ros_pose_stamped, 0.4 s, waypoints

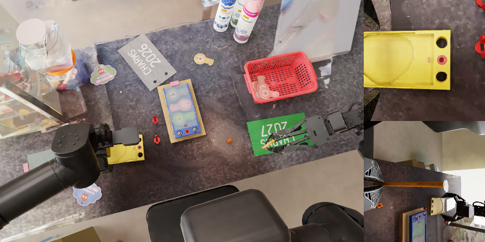R 234 -229 124, -1 88 -48, 100 1 -1, 6. L 361 257 -3, 0 0 -100, -99 12 0, 94. Camera 166 54 931, 25 -6 -97, -25 -97 0
right_pose: {position: {x: 0.2344, y: -0.2292, z: 0.1239}, orientation: {x: -0.608, y: -0.609, z: -0.357, w: 0.363}}
right_gripper: {position: 0.0064}
left_pose: {position: {x: 0.3613, y: 0.2572, z: -0.0027}, orientation: {x: 0.665, y: -0.747, z: -0.001, w: 0.001}}
left_gripper: {position: 0.0939}

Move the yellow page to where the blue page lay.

right_pose: {position: {x: 0.2343, y: -0.2290, z: 0.1240}, orientation: {x: -0.608, y: -0.609, z: -0.358, w: 0.362}}
right_gripper: {position: 0.0000}
left_pose: {position: {x: 0.3616, y: 0.2573, z: -0.0027}, orientation: {x: 0.664, y: -0.747, z: -0.001, w: 0.002}}
left_gripper: {position: 0.0704}
